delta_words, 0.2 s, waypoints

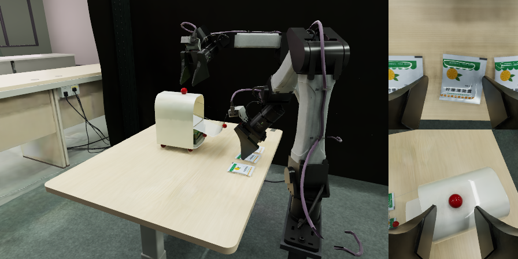R -24 160 974, -56 39 -73, -79 2 62, 55. L 184 386 835, -57 78 26, 42 0 91, 80. Camera 419, 0 34 94, 100 0 0

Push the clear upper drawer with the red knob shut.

R up 1 tipaway 0 L right 4 up 6 away 11 tipaway 0 close 1
